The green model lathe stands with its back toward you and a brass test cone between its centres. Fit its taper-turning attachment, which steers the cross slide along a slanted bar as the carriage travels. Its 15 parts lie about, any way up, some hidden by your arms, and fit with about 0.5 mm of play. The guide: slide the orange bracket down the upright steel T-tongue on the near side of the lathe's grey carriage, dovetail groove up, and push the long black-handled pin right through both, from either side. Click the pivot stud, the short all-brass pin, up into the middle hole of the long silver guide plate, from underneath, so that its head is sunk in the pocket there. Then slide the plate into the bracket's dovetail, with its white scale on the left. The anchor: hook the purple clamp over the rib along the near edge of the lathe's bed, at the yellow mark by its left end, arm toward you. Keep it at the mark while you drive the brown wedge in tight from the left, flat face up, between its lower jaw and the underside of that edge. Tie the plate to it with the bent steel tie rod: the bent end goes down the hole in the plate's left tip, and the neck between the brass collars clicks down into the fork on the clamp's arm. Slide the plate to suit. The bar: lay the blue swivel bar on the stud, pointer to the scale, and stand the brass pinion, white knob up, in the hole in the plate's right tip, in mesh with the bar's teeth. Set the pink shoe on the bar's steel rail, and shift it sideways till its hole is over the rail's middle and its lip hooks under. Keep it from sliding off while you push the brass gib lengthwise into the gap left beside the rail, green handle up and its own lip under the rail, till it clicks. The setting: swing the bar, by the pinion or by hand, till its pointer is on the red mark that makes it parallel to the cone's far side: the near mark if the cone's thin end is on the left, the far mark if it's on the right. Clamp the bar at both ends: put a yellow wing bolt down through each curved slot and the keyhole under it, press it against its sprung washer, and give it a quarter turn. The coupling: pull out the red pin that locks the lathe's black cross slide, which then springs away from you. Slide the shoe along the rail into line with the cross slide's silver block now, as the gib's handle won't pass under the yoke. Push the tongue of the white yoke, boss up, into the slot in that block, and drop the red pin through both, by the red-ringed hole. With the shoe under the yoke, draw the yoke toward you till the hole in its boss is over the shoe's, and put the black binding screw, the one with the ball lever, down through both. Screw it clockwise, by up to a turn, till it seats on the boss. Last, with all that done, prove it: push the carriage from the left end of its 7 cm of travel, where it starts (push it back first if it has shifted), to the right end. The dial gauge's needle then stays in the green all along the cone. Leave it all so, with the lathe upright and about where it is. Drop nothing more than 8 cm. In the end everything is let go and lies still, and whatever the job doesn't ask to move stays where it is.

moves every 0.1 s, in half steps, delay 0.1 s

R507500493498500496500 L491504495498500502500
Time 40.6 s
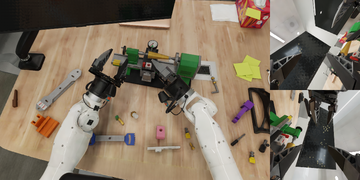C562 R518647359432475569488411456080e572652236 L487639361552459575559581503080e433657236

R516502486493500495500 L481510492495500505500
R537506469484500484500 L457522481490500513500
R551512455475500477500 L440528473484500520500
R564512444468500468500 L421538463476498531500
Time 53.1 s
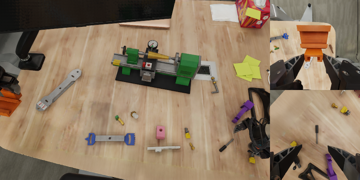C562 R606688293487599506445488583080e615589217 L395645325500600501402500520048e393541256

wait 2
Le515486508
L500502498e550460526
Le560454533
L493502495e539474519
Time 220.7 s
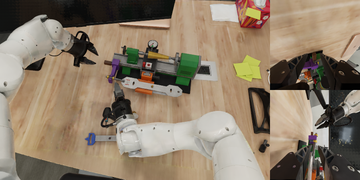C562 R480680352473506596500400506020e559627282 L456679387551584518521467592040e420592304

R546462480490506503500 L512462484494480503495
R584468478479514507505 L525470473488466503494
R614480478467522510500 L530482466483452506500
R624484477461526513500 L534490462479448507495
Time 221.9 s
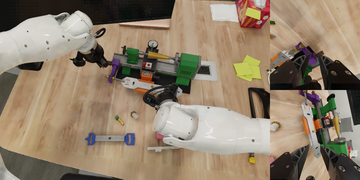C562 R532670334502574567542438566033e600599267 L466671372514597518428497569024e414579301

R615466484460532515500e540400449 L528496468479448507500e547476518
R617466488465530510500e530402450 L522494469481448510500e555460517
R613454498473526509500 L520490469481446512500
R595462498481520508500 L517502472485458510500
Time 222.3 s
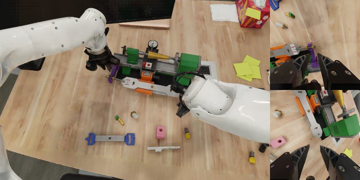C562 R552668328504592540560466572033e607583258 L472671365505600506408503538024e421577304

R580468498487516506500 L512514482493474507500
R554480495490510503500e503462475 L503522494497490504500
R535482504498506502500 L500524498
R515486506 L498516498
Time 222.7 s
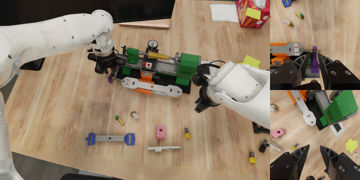C562 R566664326503596529568476570033e609574251 L474673362501600501403500523024e427575306

R506494501 L500506498
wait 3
L500504500
L500508500
L500512500
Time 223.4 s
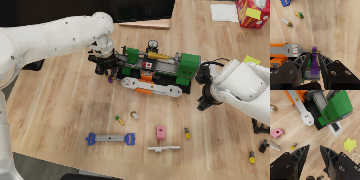C562 R567663327503595530568476569033e609573250 L474675362501600501403500523024e427576306

L500512500
L498510500
L498508500502500500500
L500508500
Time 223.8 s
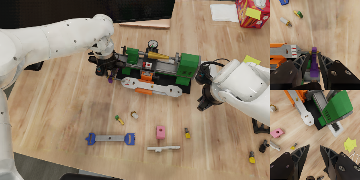C562 R567663327503595530569476569033e609574250 L474677362501600502403500523024e428577306

L500508496
L500508496e506492501
L499508494e508492501
L497508494
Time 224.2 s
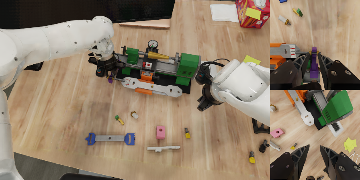C562 R567663327503595530569476569033e609574250 L474678362501600502403500523024e428577306

L498508496
L500508498
L500508498
L500508498
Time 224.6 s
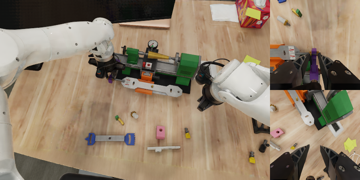C562 R567663327503595530569476569033e609574250 L474679362501600502403500523024e428577306

L500508498
L500508498
L500506498
L498506496
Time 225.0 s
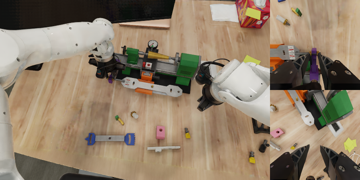C562 R567663327503595530569476569033e609574250 L474680362501600502403500523024e429577306

L498506496
L498506496e506496501
L498506496e506496501
L498506496
L498506496
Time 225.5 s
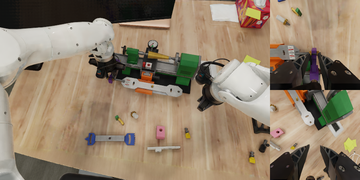C562 R567663327503595530569476569033e609574250 L474680362501600502403500523024e429576306

L498506496
L500494498
L500482498
L500462500500500500507
L502450502502500500506
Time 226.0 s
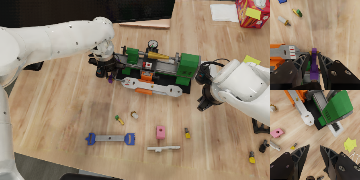C562 R567663327503595530569476569033e609574250 L474678362501600502403500523025e429575306

L500458502
L500472500
L498488498
L498496500
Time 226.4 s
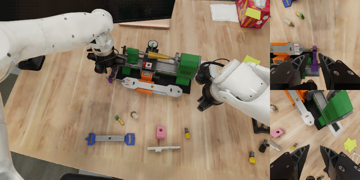C562 R567663327503595530569476569033e609574250 L474671362501600503403500523029e428571305

hold
hold
L499502488500504500500
L499504478500508500500
L502510453498520498500
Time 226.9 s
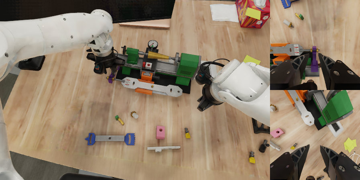C562 R567663327503595530569476569033e609574250 L474671361501600503403500525029e427571305

L504516433500532500500
L503522413498544500506
L506522403498554498506
L504522405498558498505
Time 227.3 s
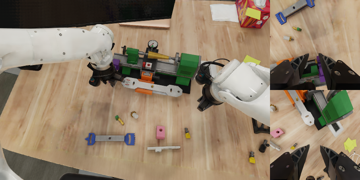C562 R567663327503595530569476569033e609574250 L474675347501600503413499549033e420570302

L507522406498560500500
L507522408496560500500e481498490
L507522408496560500500e489492493
L499520411498560502500
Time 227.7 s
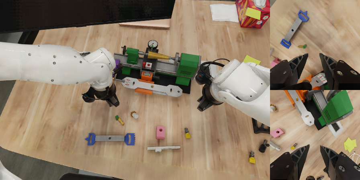C562 R567663327503595530569476569033e609574250 L475679329502600502442500582036e413572300

L499522407498558500500
L498524405498554500500
L500524401496552500500e523474503
L501520413496542500500e533468508
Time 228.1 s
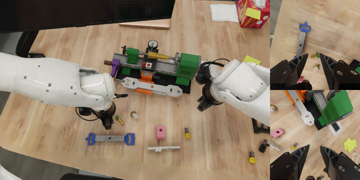C562 R567663327503595530569476569033e609574250 L476684312502600501480499598036e412571299

L496516432500532502500
L496512452500520502500
L498508466498512500500e525484505
L500504484e521482504
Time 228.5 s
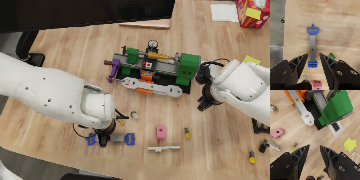C562 R567663327503595530569476569033e609574250 L476687299502600500500500600036e417568300

L498500496
hold
hold
L500508500
L500518500
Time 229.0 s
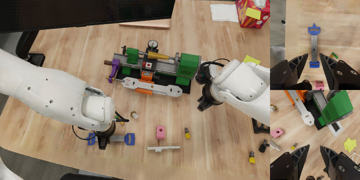C562 R567663327503595530569476569033e609574250 L475688298502600500502500600036e419566301

L500532500
L500538500e528516515
L498528498e528508513
L496524499
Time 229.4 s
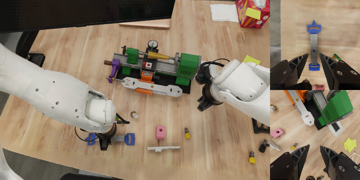C562 R567663327503595530569476569033e609574250 L476693298502600500502500600036e422569303

L498524500
L498522498
L500516500
L500514500
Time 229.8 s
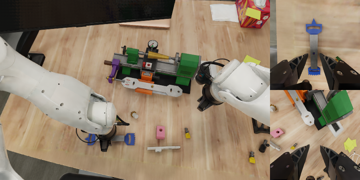C562 R567663327503595530569476569033e609574250 L475697298502600500502500600036e424571304

L500516500
L500516500
L500510500
L500508500
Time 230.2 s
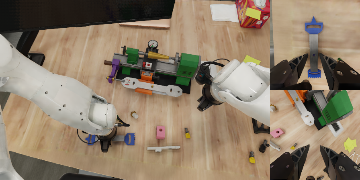C562 R567663327503595530569476569033e609574250 L475700298502600499502500600036e425573305

L500508500
L498506500500500502464
L500502500500500502464
L500500500500500500477
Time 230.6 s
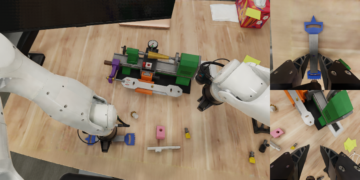C562 R567663327503595530569476569033e609574250 L475701298501600500502500600024e426574305

L500502500500500500477
L500502500500500500477
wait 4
L500492500
L500482500
L504460503
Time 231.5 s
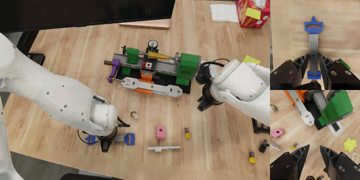C562 R567663327503595530569476569033e609574250 L475700298501600500502500600024e426573305

L509444509
L531446539502504500490
L550454560502506500490
L564458579504510498490
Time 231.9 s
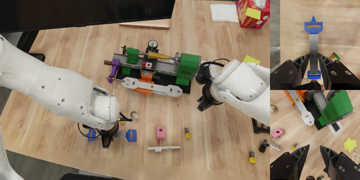C562 R567663327503595530569476569033e609574250 L479691301500600498503502600024e426567303

L566462581504512498490
L567464583504512500490
L566464581502514500490
L566462581502514500490
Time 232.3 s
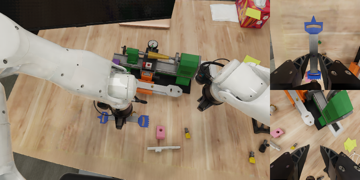C562 R567663327503595530569476569033e609574250 L491684316501600498512502599024e437563304

L566462581504514500490
L568462580504514498490
L566464579504514498490
L564466579502512500490
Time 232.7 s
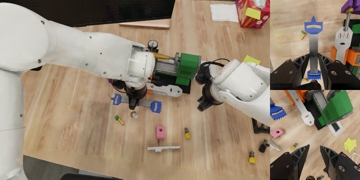C562 R567663327503595530569476569033e609574250 L505677331501600499523501597024e450562304

L564466577502512500490
L562470575504510500490
L557476570502508500490
L538500546
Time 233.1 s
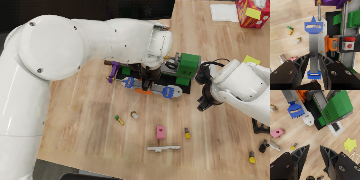C562 R567663327503595530569476569033e609574250 L517670346501600499531501595024e463566304

L520522528
L505528509
L502522502
L500510500
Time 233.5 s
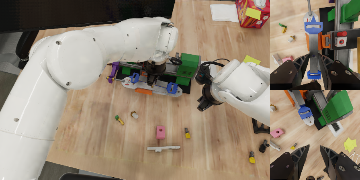C562 R567663327503595530569476569033e609574250 L521673351501600499532500595024e469573304

Le493508505
Le492506503
hold
hold
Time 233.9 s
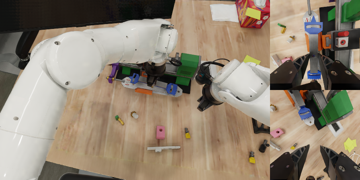C562 R567663327503595530569476569033e609574250 L521674351501600500532500595024e468575304

hold
hold
hold
L500506502
L502512502
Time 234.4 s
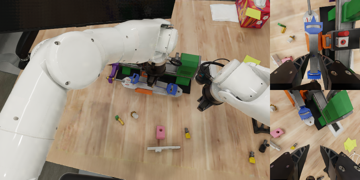C562 R567663327503595530569476569033e609574250 L521674351501600499532500595024e468575304

L502516498
L502516498500502500490
L500516498
L500516500
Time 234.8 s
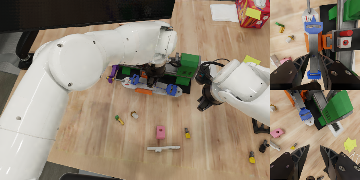C562 R567663327503595530569476569033e609574250 L521677351501600499532500595024e469577304

L502516500
L502516500
L502518498
L500516498
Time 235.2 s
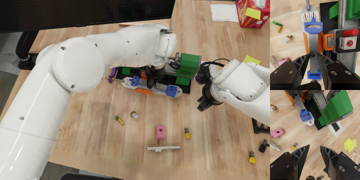C562 R567663327503595530569476569033e609574250 L521680351501600499532500595024e469579304

L500510498
L500504500e494510503
Le494510503
L502504498
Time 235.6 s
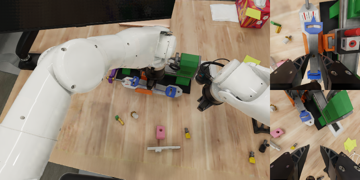C562 R567663327503595530569476569033e609574250 L521681351501600500533500595024e469580305

hold
L500500500
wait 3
L500500500500500500514
L500500500500500500508
L500500500500500500506
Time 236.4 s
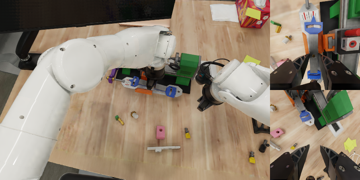C562 R567663327503595530569476569033e609574250 L521681351501600499532500595028e468580305

hold
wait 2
L500492500
L500484500
L500464500
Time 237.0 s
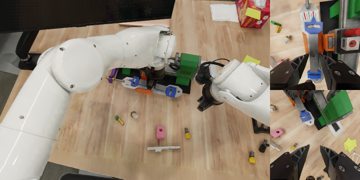C562 R567663327503595530569476569033e609574250 L521680351501600499532500595032e468580305

L500452500
L500456502
L500466502
L500482500
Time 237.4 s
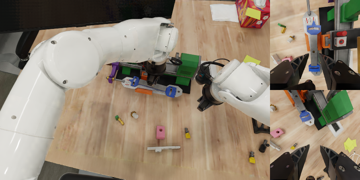C562 R567663327503595530569476569033e609574250 L521673351501600499532500595032e467575305

L500492500
hold
hold
hold
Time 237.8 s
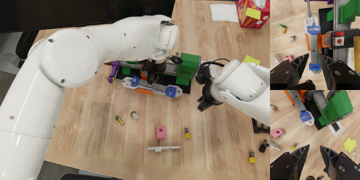C562 R567663327503595530569476569033e609574250 L521671351501600499532500595032e466573304

R490504499 L489498495
R479508496 L477498493
R451520492503498506500 L450498486500504500500
R428528489505496511500e485490528 L429496480500508500500
R407538481506494515500e482492536 L402494472500510500500
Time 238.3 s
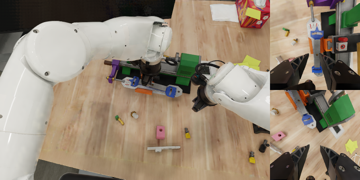C562 R561665326500595532570477568033e608574253 L514671349502600499534500594032e460569305

R395536485512494517500 L385494466500512500500
R385544480513494521500 L377492463500516502500
R383552470511492523500 L379492462500516502500
R383552470511492523500 L379494464498516500504e396472474
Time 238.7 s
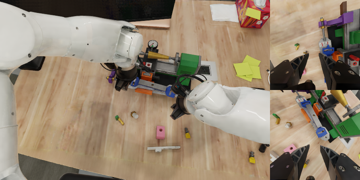C562 R540672325486590542571480567033e605577260 L491670342501600500543500590032e441560303

R385552470509492523500 L379494464498516500500e395478468
R388550471509492521500 L380494460498516500500
R392548471508492519500e466568549 L381494462500516500500
R406542473506494513500e465566541 L385494464500514500500
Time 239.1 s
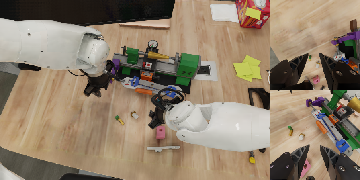C562 R518680322471582550571484568033e600585269 L467669335501600499554500584035e421555296

R424540475501496510500 L389494465500510500500
R447526482501496506500 L410494473500508498500e425500451
R466516488 L427496479e438506455
R481506494 L454498484500502500500
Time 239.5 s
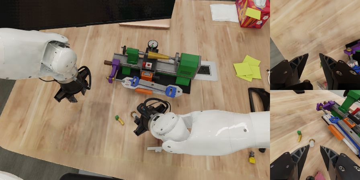C562 R505685318465578551571487569033e594594275 L446668329501600499561500579035e406552287

R492502497 L471498490
L487498496
L496500499
L500500498
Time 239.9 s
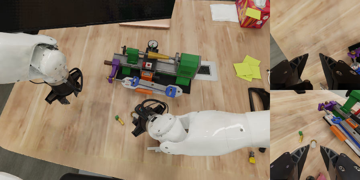C562 R504686318465578551570487570033e593595276 L441668328501600499561500579035e402553283

hold
R496510502500500502500
R495518505
R493534505500498502500
R491538505
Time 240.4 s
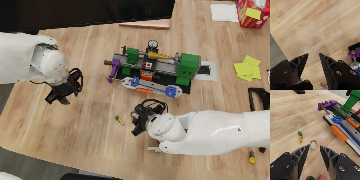C562 R503688319464578552571487569033e592596276 L441668328501600499561500579035e402553283

R494530501500498500500
R494524501
R494524503
R494524503
